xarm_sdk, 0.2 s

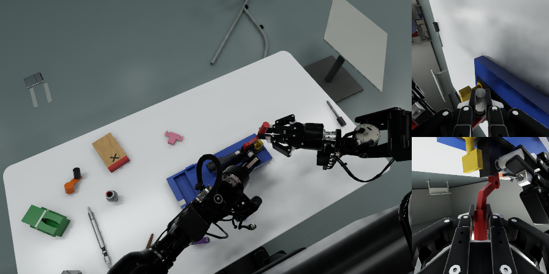R 389 -150 129, 62 73 -28, -75 66 8, 19. L 351 -105 60, 36 -75 -55, -1 59 -81, 16. Camera 136 167 847, 40 -20 -89, -45 -89 0
right.set_servo_cartesian([389.3, -150.1, 129.4, 164.0, 72.8, -146.8])
right.set_gripper_position(186)
left.set_servo_cartesian([350.5, -105.0, 59.7, -124.4, 11.9, -162.4])
left.set_gripper_position(152)

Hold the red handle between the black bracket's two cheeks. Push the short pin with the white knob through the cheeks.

right.set_servo_cartesian([389.1, -149.9, 129.6, 163.9, 72.8, -146.8])
right.set_gripper_position(0)
left.set_servo_cartesian([348.9, -103.1, 60.8, -124.3, 12.4, -161.9])
left.set_gripper_position(0)
